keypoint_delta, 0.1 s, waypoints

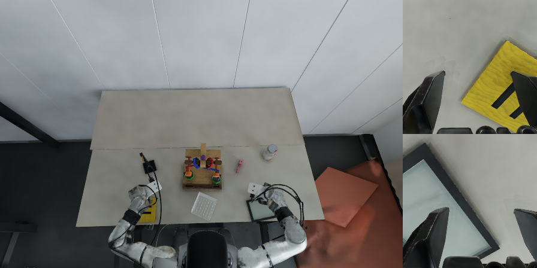R 305 1064 192, -3 99 17, 33 -15 93, 62. L -253 1066 190, 2 99 16, 50 13 -86, 61. Camera 1104, 1 90 44, 100 -1 0

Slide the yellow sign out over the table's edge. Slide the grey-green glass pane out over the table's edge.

R501501501499499498499500499 L495497500502501501495497507
